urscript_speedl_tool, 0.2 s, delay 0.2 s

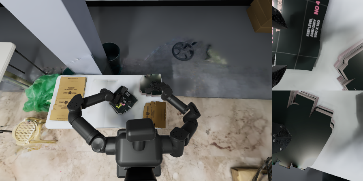R 144 1214 496, -24 88 41, -35 -47 81, 0. L -102 1238 325, 32 93 16, 81 -19 -55, 82. Camera 1314, 0 94 33, 100 0 0

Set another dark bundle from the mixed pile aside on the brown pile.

speedl(in_tool([0.136, 0.035, 0.032, 0.02, 0.13, -0.24]), a=5) # right
rq_move(255) # right
speedl(in_tool([-0.103, -0.019, -0.031, 0.08, -0.10, -0.28]), a=5) # left
rq_move(62) # left
